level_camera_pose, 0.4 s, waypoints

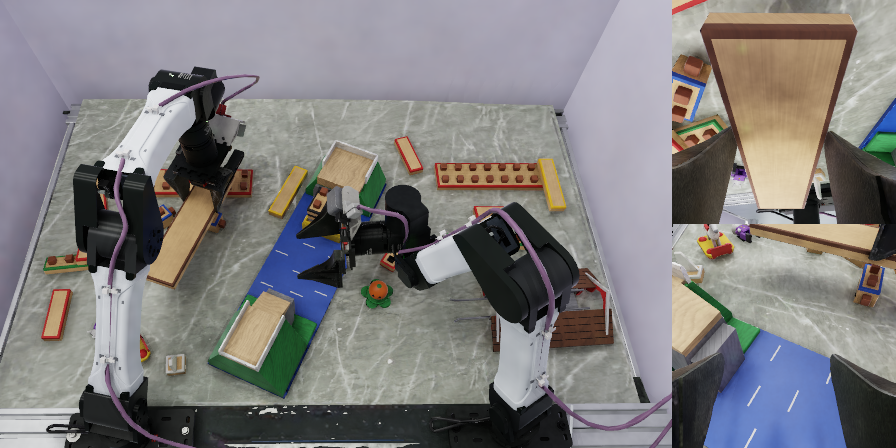R -32 859 467, -99 8 -6, -5 0 100, 78. L -225 877 591, 2 100 0, 95 -2 -32, 64. Camera 974, 3 85 52, 100 -3 0
R492715367401508494495500600078 L444719398502600500595498468064

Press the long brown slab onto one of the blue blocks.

R492715367401509495495500600078 L442724401504600504595498468023
